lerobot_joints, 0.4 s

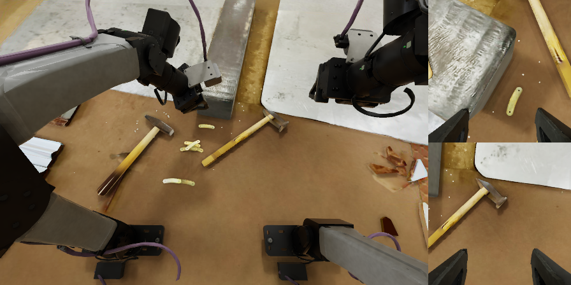R joints -1 76 79 -71 0 5, 290 -236 254, 39 -1 -92, -10 -99 -3, 50. L joints -18 101 75 -40 26 50, 365 36 142, 21 -52 -83, -95 -30 -5, 53. Camera 50 -2 562, 39 0 -92, 0 -100 0
{"right_j1.pos": -0.7, "right_j2.pos": 75.7, "right_j3.pos": 79.1, "right_j4.pos": -70.6, "right_j5.pos": 0.4, "right_j6.pos": 5.3, "right_grip.pos": 56, "left_j1.pos": -17.7, "left_j2.pos": 101.2, "left_j3.pos": 74.9, "left_j4.pos": -40.2, "left_j5.pos": 25.5, "left_j6.pos": 50.1, "left_grip.pos": 59}

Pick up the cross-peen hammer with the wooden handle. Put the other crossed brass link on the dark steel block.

{"right_j1.pos": 16.3, "right_j2.pos": 90.5, "right_j3.pos": 68.9, "right_j4.pos": -51.9, "right_j5.pos": 17.9, "right_j6.pos": 49.2, "right_grip.pos": 56, "left_j1.pos": -15.8, "left_j2.pos": 97.7, "left_j3.pos": 57.8, "left_j4.pos": -26.1, "left_j5.pos": 35.7, "left_j6.pos": 65.6, "left_grip.pos": 61}
